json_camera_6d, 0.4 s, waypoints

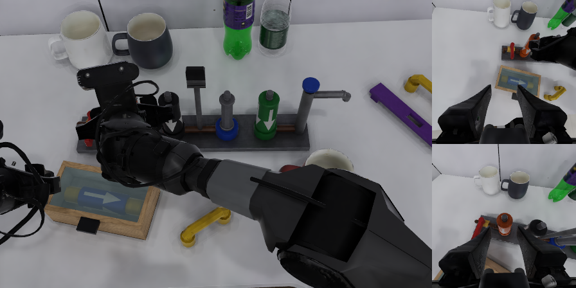R -147 -54 718, -18 -28 94, 97 -23 12, 49. L -262 52 612, 8 -5 100, 99 -8 -8, 49. Camera 719, -2 -50 -86
{"right": {"position": [-0.147, -0.054, 0.718], "rotation": [-0.182, -0.932, -0.313, 0.966, -0.229, 0.119], "gripper": 0.049}, "left": {"position": [-0.262, 0.052, 0.612], "rotation": [-0.083, -0.996, -0.043, 0.993, -0.080, -0.081], "gripper": 0.049}}

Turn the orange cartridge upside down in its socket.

{"right": {"position": [-0.152, -0.065, 0.757], "rotation": [-0.177, -0.937, -0.302, 0.968, -0.221, 0.118], "gripper": 0.050}, "left": {"position": [-0.262, 0.052, 0.612], "rotation": [-0.082, -0.996, -0.042, 0.993, -0.079, -0.083], "gripper": 0.050}}
